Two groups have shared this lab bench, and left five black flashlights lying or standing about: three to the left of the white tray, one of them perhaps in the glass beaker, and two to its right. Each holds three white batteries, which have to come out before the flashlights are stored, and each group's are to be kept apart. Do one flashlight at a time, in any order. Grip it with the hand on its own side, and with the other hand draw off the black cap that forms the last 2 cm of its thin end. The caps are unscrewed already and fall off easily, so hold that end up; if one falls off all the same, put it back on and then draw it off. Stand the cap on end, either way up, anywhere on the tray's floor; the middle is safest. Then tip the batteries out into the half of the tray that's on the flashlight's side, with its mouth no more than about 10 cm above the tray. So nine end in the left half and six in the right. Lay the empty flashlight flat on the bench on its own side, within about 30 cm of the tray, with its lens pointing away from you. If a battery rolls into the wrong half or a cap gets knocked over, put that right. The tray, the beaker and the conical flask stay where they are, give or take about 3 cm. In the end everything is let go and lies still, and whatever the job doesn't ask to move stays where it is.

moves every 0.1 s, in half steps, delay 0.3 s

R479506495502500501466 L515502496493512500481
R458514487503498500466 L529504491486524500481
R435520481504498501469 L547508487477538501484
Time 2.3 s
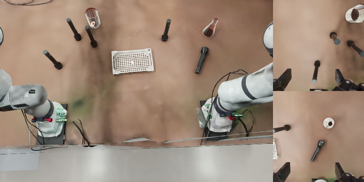C572 R622660435498599490600503504088e631608326 L374674440493599485600507500088e369612332

R423522474504498501480 L555510488473544503493
R419522469507498500490 L561514494471548506500
R421520466507500500500 L561518497471550506500
R424520465509500501500 L563524498470550508500
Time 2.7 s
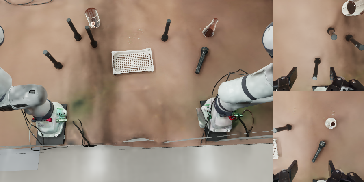C572 R617662435498599490600503506059e631608325 L378675437492598480599506489069e370613334

R425520464508500503500 L561528497470550508500
R427520465508500503500 L563532498470548511500
R427520465508500503500 L563534498472548512500
R427520465508500503500 L566538498473548513500
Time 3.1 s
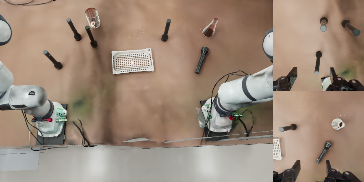C572 R605666432499600492600502509054e629608321 L388679434483594469594506465069e373617341

R425522464509500504500 L567540496475548514500
R424522465509500504500 L567542496474548516500
R427522465509500504500 L567542496476548517500
R427520465509500501500 L567544496477546518500
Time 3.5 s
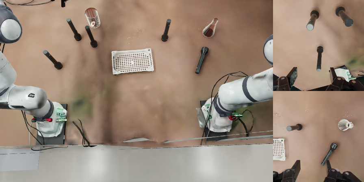C572 R593669429499600495599502511054e628607318 L399686431470588463583505444069e379623349

R428520466509500501500 L565546495477546518500
R427520468509498501500 L564548497479544519500
R429520469510498503500 L562550496480544520500
R429520469510498503500 L561550497482542522500
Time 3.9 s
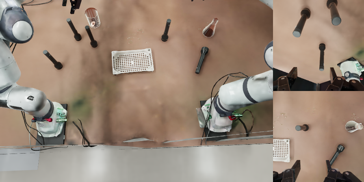C572 R582673425499600499599502513054e627607314 L409694429454580463567504426069e386629354

R432520468510498503500 L562550496482542522500
R432520468510498503500 L561552497484542523500
R433518469510498503500 L561552497485542524500
R433518469510498503500 L560554496487542525500
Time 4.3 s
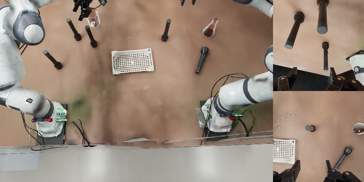C572 R570677422498600503599502516054e626607313 L419704427438572468549504413069e395635357

R435518471510498503500 L558556498487540525500
R435518473510498503500 L557558496489542526500
R437518475510498500500 L554560497490542527500
R440518477510498500500 L548558498490542527500
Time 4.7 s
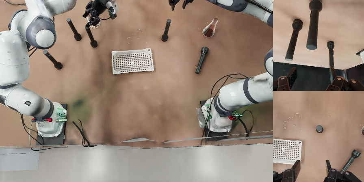C572 R558680418496600506598503518054e625607312 L428714425425563479529503404069e404642357

R445518480510498500500 L542556500493540527500
R463514490508500499500 L528538503495530521500
R469514495508500499500 L520534507497528518500
R474512499508500499500 L515528510498526516500
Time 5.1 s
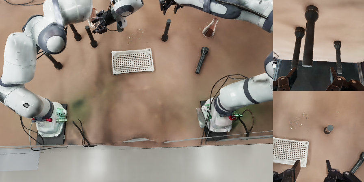C572 R547683413495599510598503521054e624607311 L436724423415552493509502400069e413649357

R476512500506500499500 L512522514497524515500
R477510498506500499500 L511522513498524513500
R478508499 L509520511498522513500
R483508500 L506518512499520512500
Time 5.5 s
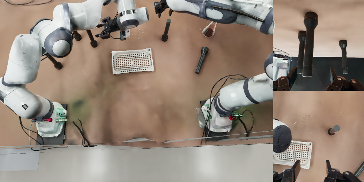C572 R542685411494599513597503522054e623607311 L440731422411544504496501400069e417653356

R484506501506500499500 L506514512499518512500
R484506501 L503512512499518512500
R486506500506500499500 L503512512499518512500
R486506500 L502514511499518512500
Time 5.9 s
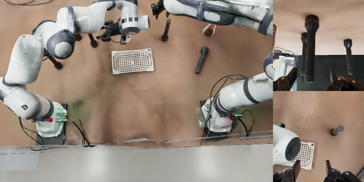C572 R538686411493599514597503523054e622607311 L441735422409540511488501401069e419655355

R490506500 L502508511499516509500
R495504504 L502502511500512507500
R499502504 L503496512498510506500
R501502506 L503494512499508504500
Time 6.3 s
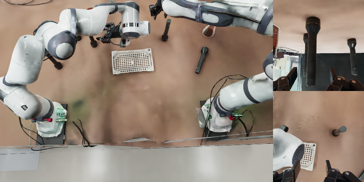C572 R536687410493599515597503524054e622607312 L441738422408537517482501402069e420655354

R501500506 L503492512499506504500
R501500506 L505492511499506504500
L504494508498506503500
L504496505
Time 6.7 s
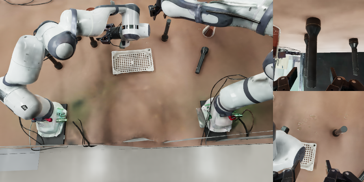C572 R535687410493599515597503524054e622607312 L441739422408535519480501402069e420655354

L503496502
hold
hold
hold
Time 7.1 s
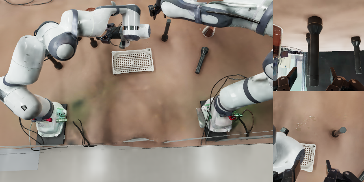C572 R535687410494598516597502523054e622607312 L441738423408534521478500403069e421655354

R487500493504498501500 L478510506
R476500485507496500500 L459520512
R465502477509494501500 L437532516
R459504471512492501500 L422540516
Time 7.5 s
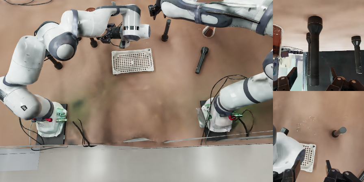C572 R535687411494598517597502523054e622607312 L441738424408534521477499403069e421655354

R459504471512492501500 L416542514
R462502470512494501500 L420540509
R465502470509494501500 L433532504
R465502470509494501500 L447524499507498497500
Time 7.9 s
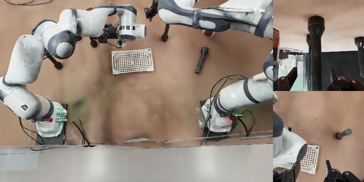C572 R529687408492598521596502526054e621607311 L434743427408534521477498403069e418655356

R467502471509494501500 L466512493507500497500
R465502473510496503500 L483502490507500497500
R465504473510496503500 L491498489507500497500
R465504473509496501500 L495496489505500496500
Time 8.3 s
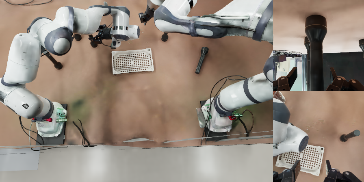C572 R522688403490596525595502530054e620607310 L425749429408534520478497403069e414654358

R464504472509496501500 L495496489505498496460
R463506473508496503500 L495498489505498496460
R461508475508494503500 L495498489504498498460
R461510475508494503500 L496500492501498498460
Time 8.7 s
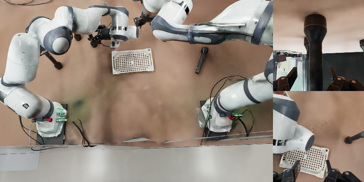C572 R516689399489595530594501533054e620607309 L424749429408534521477498403067e413653358

R461510475506496502500 L499502494501498498460
R460510474506496502500 L500502497500498497463
R459510475506496502500 L501474496500494497472
R458510477506496502500 L502444494498490496479
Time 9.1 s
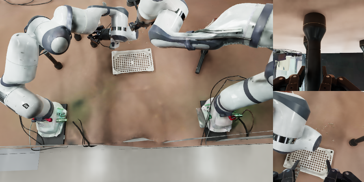C572 R509690394486593533593501536054e619607309 L423748428408533521477500403034e413651358

R458510477506496502500 L506422482497474493479
R456508479506496502500 L511406468497460490479
R454508479505496503500 L515416462497450488490
R454506479505496503500 L521436461495446487490
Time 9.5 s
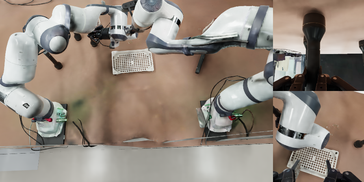C572 R503691390484592537593501538054e618608310 L423746428409535520479501402022e412650358

R452506481505496503500 L522460459496442485490
R450506481505496503500 L523478458498442486490
R450508481505496503500 L526490460498440486490
R450508481505496503500 L528498461498440489490
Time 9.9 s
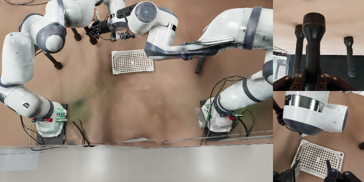C572 R497693385482590540592500540054e616608312 L424734423409542500501502400022e410647357

R448508483505496503500 L530504462498440489490
R448510483505496503500 L532506462499440487490
R448510483505496503500 L532506462501440488490
R448510483503496502500 L531504463501440488490
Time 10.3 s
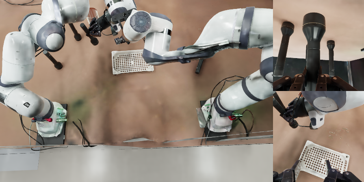C572 R490695381480588543591500542054e614609315 L425731417416550477528502404022e409649359

R447512484503496502500 L531502463503440490490
R447512484503496502500 L531500463503442490490
R448512487503496502500 L531500463505444489490
R448514487503496502500 L533500465508444489490
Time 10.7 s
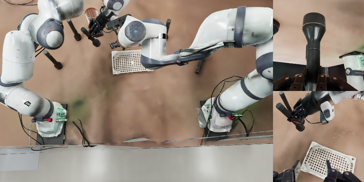C572 R483697377477586546589500545054e610610319 L429732411432557454557501418022e405651363

R448514487504498501500 L531496461510446490490
R449516488506498502500 L526492457511446491490
R450518491 L524490453510446493490
R453518493506498499500 L521490451512446494490
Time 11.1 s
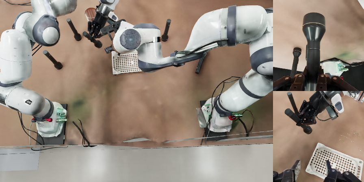C572 R476699374474584547588501548054e607612323 L432734407449562441576500435022e400649364

R455518497506500499500 L519492450512446494490
R456518500506500499500 L517494448513446495490
R459520502506500499500 L517494448514446498490
R461520506506500499500 L517494448514446498490
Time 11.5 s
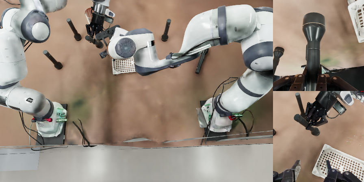C572 R469702370470582548586502550054e602615327 L436734403470568433591500459022e393641362

R464520509506500499500 L517492448514446498490
R466518510506502499500 L516492450516446499490
R467518511507502497500 L515492452516446502490
R469516512507502497500 L514492453516446502490
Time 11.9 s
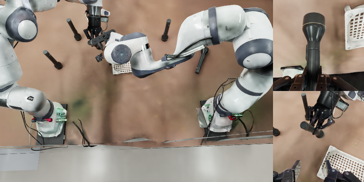C572 R463706368468581549585502552054e598618330 L439735397490573433599500485022e386631356

R473516513507502497500 L515492454515446503490
R477514515 L515492459515446503490
R484508516 L509490470512460501490
R487506518 L509488474510464503490
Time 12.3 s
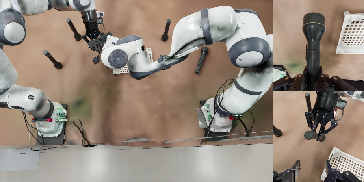C572 R458709367466579551584502554054e594621332 L441736391507578438599500512022e382622346

R490504517504502498500 L511488481510468503490
R491504516 L513488485509468501490
R494504515 L514488488507474500490
R492504514 L517486487507474500490
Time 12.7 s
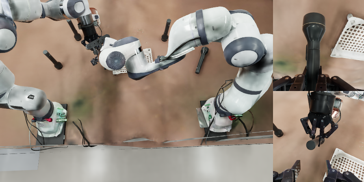C572 R455711367466579551584502554054e592623333 L442737386518582445595501532022e380615336

R491504516 L518486488509474501490
R491504516 L520486490509474501490
R494502515 L520484492506482499490
R497500515504504498500 L519482494504490498490
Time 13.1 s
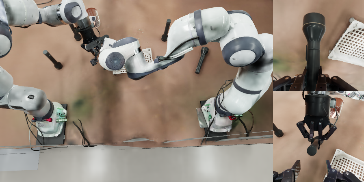C572 R455712367465579551584502554054e591623334 L443738383523584451589501545022e379612330

R497498515504504498500 L520482500501494498490
R500498514504504498500 L521484505
R500498514504502498500 L523486506
R501498513 L523486506
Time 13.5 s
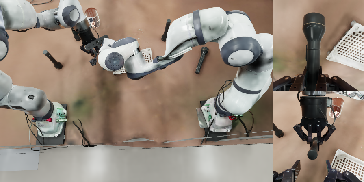C572 R454712368465578551584502554054e590624334 L442738381526586455585502552022e379610325

R501500508 L521486505
R501500506 L515488506
L509492509
L503496507
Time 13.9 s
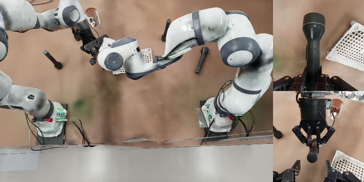C572 R454712369466578553584501554054e589624334 L444737381526586456585501553022e379610324

L499498504
hold
hold
hold
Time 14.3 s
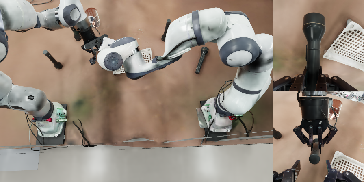C572 R454712369466578553585501553054e589624334 L445736382527586457584500554022e379610324

L501502496
hold
hold
hold
hold
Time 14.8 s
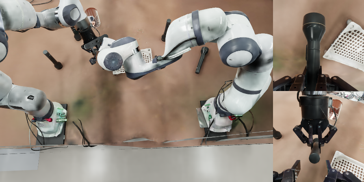C572 R454712370466578553585501553054e589624334 L445736382527586457584500554022e379610324

hold
hold
hold
hold
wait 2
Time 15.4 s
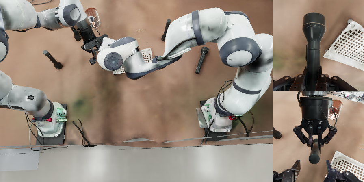C572 R454712370466578553584500554054e589624334 L445736382527586456585501553022e379610324

hold
R495516511
R488532521
R482546529
R475552531
R471546526
R470538518
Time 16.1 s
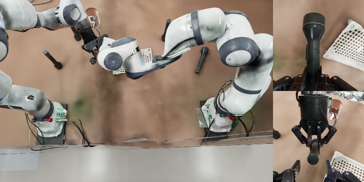C572 R454714371467578554585499553054e588625335 L445736382527585456585501553022e379610325

R474522509
R477508501
R482500497
R485496497
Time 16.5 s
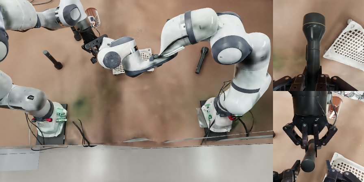C572 R452722376468578553584498554054e585629338 L445736382527585456585501553022e379610325

R488496496
R488498496
R490500497499500504460
R494500498500500503460
